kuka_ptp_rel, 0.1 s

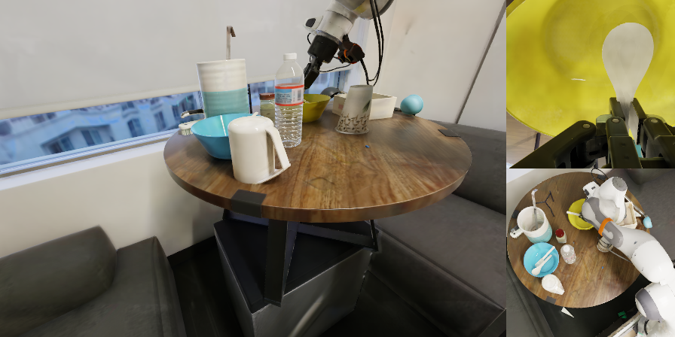R joints 7 15 -16 -104 36 127 -78, 682 -15 79, 28 37 -89, -77 64 2, 12. Camera 205 489 191, 74 -48 -48, -57 -82 -7

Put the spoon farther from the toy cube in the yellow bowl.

PTP_REL {A1 -0.02, A2 0.37, A3 0.02, A4 -0.29, A5 0.48, A6 0.56, A7 -0.58}
GRIP(0.1)
